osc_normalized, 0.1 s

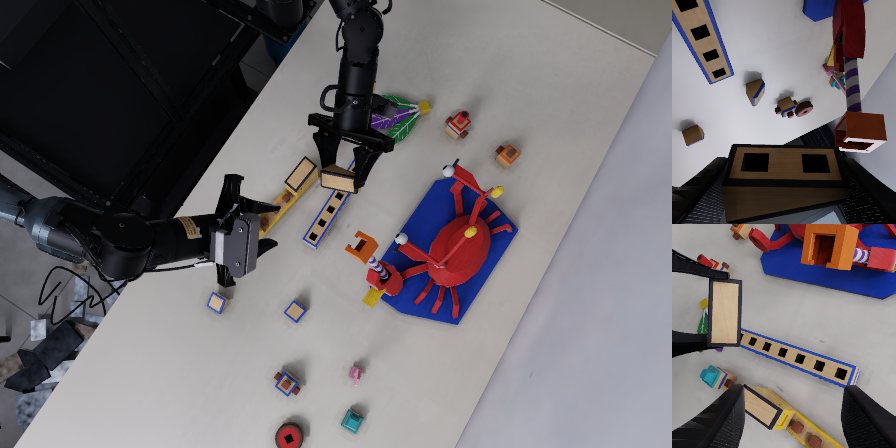R 283 -124 242, 42 59 -69, 37 -80 -47, 51. L 326 25 197, 33 -71 -62, 89 1 45, 63. Camera 453 -195 964, -12 18 -98, 84 55 0

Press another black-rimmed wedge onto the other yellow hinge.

[0.027, 0.072, -0.008, 0.064, 0.040, 0.035, -0.03, -0.001, -0.010, -0.004, -0.005, -0.006, 0.001, 0.55]
